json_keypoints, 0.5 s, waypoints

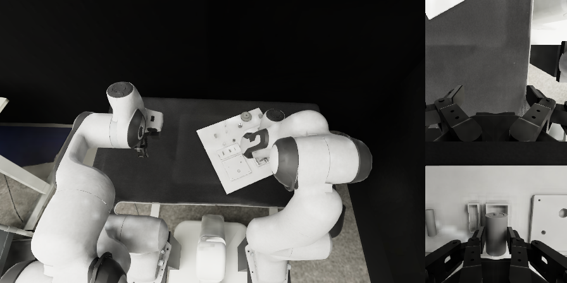R 428 -239 69, 0 0 -100, -42 91 0, 30. L 329 243 318, 1 0 -100, -100 0 -1, 85. Camera -122 -15 1177, 48 1 -88, 3 -100 1
{"right": {"points": [428.2, -238.9, 189.1, 438.6, -261.4, 69.0, 417.5, -216.2, 69.1]}, "left": {"points": [327.5, 242.9, 438.0, 276.5, 242.8, 317.3, 381.5, 242.5, 318.6]}}

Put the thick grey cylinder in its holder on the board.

{"right": {"points": [419.9, -240.0, 187.9, 424.7, -248.7, 67.9, 416.3, -230.5, 67.9]}}
